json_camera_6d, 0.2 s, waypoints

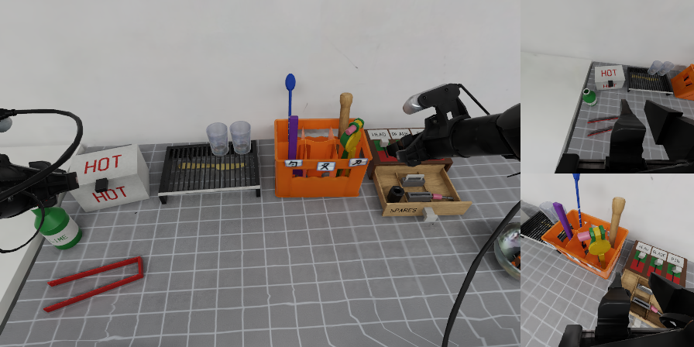R 277 -54 599, -29 1 96, 90 -34 28, 49. L -290 9 422, -7 -11 99, 99 -11 6, 30. Camera 589, -3 -66 -75
{"right": {"position": [0.277, -0.054, 0.599], "rotation": [-0.331, -0.939, -0.094, 0.897, -0.344, 0.277], "gripper": 0.049}, "left": {"position": [-0.290, 0.009, 0.422], "rotation": [-0.105, -0.987, -0.118, 0.992, -0.112, 0.057], "gripper": 0.030}}

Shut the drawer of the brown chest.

{"right": {"position": [0.316, -0.039, 0.600], "rotation": [-0.240, -0.967, -0.085, 0.962, -0.249, 0.109], "gripper": 0.005}, "left": {"position": [-0.290, 0.009, 0.422], "rotation": [-0.105, -0.988, -0.116, 0.992, -0.112, 0.057], "gripper": 0.030}}
